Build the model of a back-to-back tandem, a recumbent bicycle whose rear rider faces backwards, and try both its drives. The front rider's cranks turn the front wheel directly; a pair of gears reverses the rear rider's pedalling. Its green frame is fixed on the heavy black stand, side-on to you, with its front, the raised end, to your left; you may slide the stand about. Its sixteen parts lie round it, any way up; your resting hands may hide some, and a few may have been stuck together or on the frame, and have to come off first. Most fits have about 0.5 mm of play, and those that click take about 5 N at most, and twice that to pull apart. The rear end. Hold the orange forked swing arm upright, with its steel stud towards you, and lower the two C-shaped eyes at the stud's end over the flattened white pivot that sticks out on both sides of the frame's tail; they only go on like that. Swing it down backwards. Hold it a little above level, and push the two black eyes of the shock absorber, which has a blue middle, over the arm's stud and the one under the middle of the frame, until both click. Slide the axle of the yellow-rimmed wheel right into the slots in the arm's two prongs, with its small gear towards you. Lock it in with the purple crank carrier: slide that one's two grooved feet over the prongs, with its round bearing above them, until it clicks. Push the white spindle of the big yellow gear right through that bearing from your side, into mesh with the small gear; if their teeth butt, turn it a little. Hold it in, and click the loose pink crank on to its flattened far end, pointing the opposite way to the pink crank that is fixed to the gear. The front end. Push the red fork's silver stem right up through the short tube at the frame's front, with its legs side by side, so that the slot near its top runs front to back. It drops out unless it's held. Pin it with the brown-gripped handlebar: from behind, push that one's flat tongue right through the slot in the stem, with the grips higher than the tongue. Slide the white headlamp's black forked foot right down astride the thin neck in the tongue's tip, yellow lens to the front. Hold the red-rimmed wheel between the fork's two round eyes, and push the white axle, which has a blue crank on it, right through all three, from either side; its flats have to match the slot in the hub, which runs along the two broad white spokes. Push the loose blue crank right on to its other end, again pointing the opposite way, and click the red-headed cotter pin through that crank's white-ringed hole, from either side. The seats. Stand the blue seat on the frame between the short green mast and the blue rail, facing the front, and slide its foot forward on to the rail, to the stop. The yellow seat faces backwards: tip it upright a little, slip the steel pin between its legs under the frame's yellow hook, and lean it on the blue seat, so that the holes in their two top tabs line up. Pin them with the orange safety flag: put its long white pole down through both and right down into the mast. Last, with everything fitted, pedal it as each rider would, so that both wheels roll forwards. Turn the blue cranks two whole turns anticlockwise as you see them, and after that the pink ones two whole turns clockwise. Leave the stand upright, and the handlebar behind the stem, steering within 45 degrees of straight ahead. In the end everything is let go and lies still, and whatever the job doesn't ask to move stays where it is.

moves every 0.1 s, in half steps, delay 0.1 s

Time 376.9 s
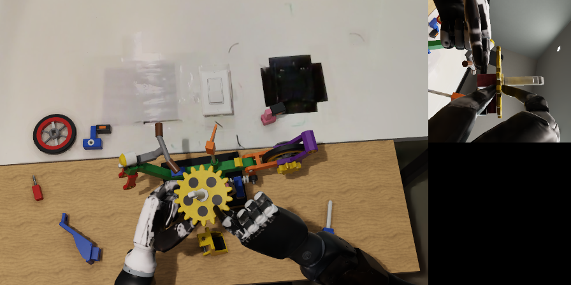C569 R501703301418511555473406479005e593752264 L495711307585452522469487594041e452770224

L510494503e489498511
L512494501
L512494503
L516492503
